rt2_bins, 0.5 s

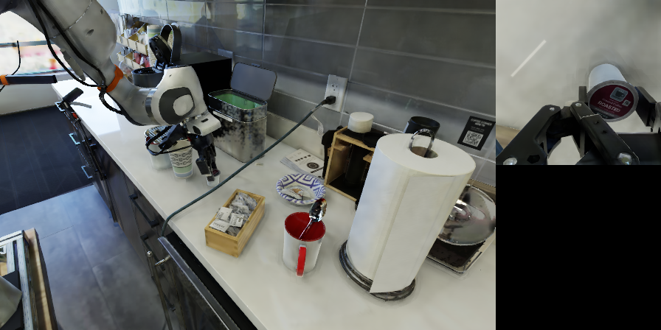R 608 53 41, 16 -14 -98, 67 74 0, 50. Camera 250 -591 534, 52 67 -53, 79 -61 1

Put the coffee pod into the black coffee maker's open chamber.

0 129 127 153 128 128 128 225
